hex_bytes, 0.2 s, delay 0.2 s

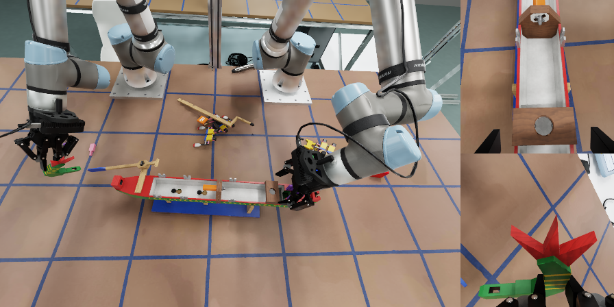R -493 539 249, -21 73 -65, -51 -65 -56, 23. L 182 553 199, -50 86 2, 4 0 100, 85. Camera 706, 6 86 50, 100 -6 0

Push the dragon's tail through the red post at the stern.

83D8027CD81B8208A6FFF800800800800800800097
